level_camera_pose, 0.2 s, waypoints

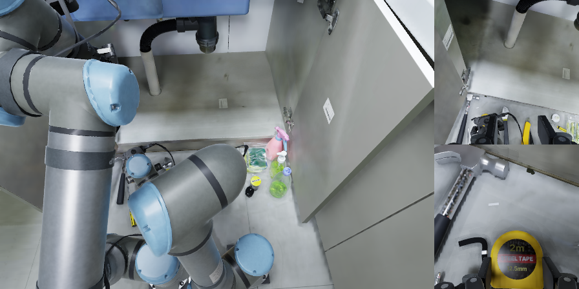R -305 977 484, -19 91 37, 88 0 47, 54. L -274 412 470, 0 85 52, 95 -16 25, 44. Camera 1007, 0 84 55, 100 0 0
R424744371481591537588500547054 L431603368500585552595484525044

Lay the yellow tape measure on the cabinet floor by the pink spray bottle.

R424741371481591537588500547014 L432603368500585552595484525044
